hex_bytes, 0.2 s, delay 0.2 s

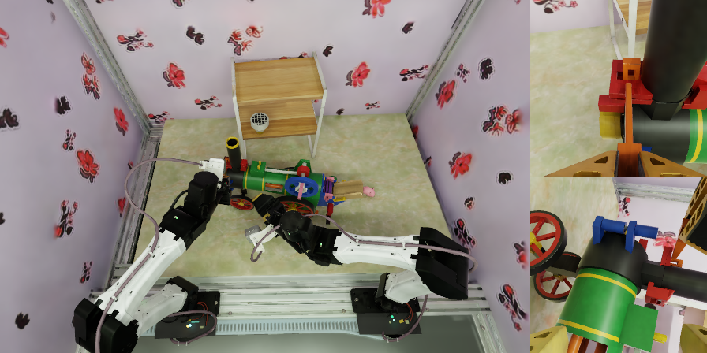R -31 757 368, -63 28 72, -27 -95 13, 60. L -148 724 442, 14 49 86, 99 1 -17, 11. Camera 961, -2 85 53, 100 2 0

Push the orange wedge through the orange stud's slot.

8008008008008008005948037FD807800800800FFF
